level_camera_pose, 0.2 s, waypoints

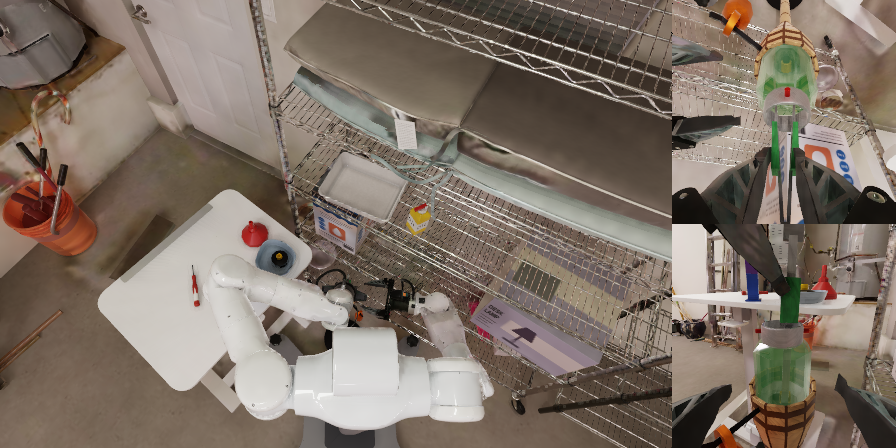R 95 1359 457, -97 12 20, 20 0 98, 87. L 27 1275 472, 13 80 58, -98 0 21, 21. Camera 1297, -1 87 49, 100 1 0
R524840364403512520520500598087 L507819368513580558402500521021

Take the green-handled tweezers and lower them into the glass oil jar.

R524840364403512520520500598088 L506822367512582557402500521018
